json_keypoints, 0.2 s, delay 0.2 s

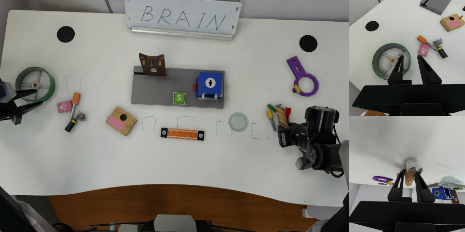R 333 -323 21, 41 12 -90, -30 96 0, 31. L 390 436 58, 46 -68 -57, -82 -57 1, 39. Camera 195 14 951, 17 1 -99, 3 -100 0
{"right": {"points": [282.9, -338.2, 129.7, 340.1, -347.8, 21.5, 324.9, -298.9, 21.3]}, "left": {"points": [334.3, 517.6, 127.1, 365.4, 419.7, 58.5, 413.9, 453.2, 58.0]}}

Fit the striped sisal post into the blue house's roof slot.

{"right": {"points": [282.3, -338.2, 128.5, 334.4, -332.8, 20.1, 328.5, -313.7, 20.0]}, "left": {"points": [334.5, 517.5, 127.1, 365.8, 419.7, 58.5, 414.0, 453.0, 58.0]}}
